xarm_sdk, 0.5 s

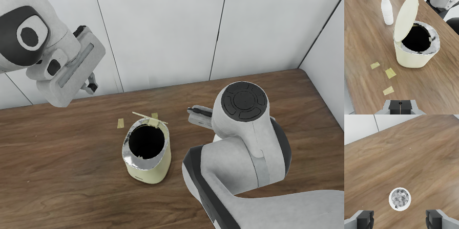R 412 -194 189, 30 -18 -93, -50 -86 0, 55. L 559 142 264, -17 -29 -94, -86 50 0, 0. Camera 134 3 752, 53 -9 -84, -18 -98 0
right.set_servo_cartesian([412.3, -194.4, 189.1, 179.8, -20.8, -30.2])
right.set_gripper_position(600)
left.set_servo_cartesian([559.2, 142.4, 264.1, -179.9, -19.8, -120.3])
left.set_gripper_position(4)

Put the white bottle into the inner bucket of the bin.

right.set_servo_cartesian([426.8, -203.4, 147.8, 179.8, -20.8, -30.2])
right.set_gripper_position(611)
left.set_servo_cartesian([559.4, 142.6, 263.6, -179.8, -19.8, -120.2])
left.set_gripper_position(0)
